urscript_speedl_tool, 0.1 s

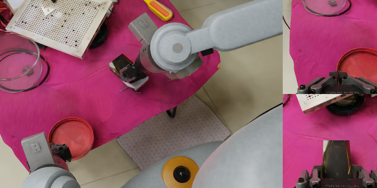R -35 802 524, -34 87 36, 73 0 69, 51. L -224 813 312, -24 76 60, 93 1 37, 4. Camera 850, 0 87 49, 100 0 0

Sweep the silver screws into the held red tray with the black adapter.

speedl(in_tool([-0.038, 0.087, -0.026, -0.06, 0.00, 0.09]), a=5) # right
rq_move(233) # right
speedl(in_tool([-0.031, 0.032, -0.030, 0.05, 0.03, 0.01]), a=5) # left
rq_move(255) # left
